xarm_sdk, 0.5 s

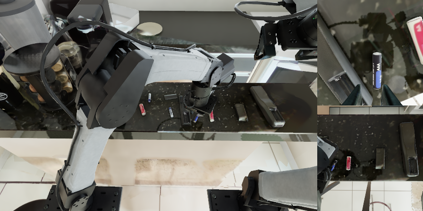R 271 -265 303, 46 3 -89, 2 -100 -2, 98. L 288 -111 47, 16 -7 -98, -46 -89 -1, 20. Camera -84 8 550, 62 3 -78, 3 -100 -1
right.set_servo_cartesian([271.4, -265.3, 302.5, -178.6, -27.1, 0.8])
right.set_gripper_position(849)
left.set_servo_cartesian([288.3, -111.4, 46.6, -179.5, -10.2, -27.4])
left.set_gripper_position(175)

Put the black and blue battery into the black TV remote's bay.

right.set_servo_cartesian([271.6, -265.3, 302.7, -178.7, -27.2, 0.8])
right.set_gripper_position(850)
left.set_servo_cartesian([301.9, -125.2, 27.3, -179.6, -9.9, -27.8])
left.set_gripper_position(167)
